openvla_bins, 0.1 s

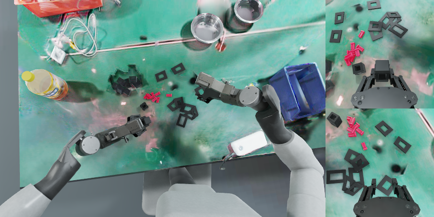R 159 -77 775, -47 -20 86, 38 -92 0, 36. L -78 57 786, 66 -26 71, 38 92 -1, 30. Camera 857, 0 -14 -99

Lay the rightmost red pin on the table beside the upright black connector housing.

110 129 135 122 135 113 112 130 132 132 132 144 120 66
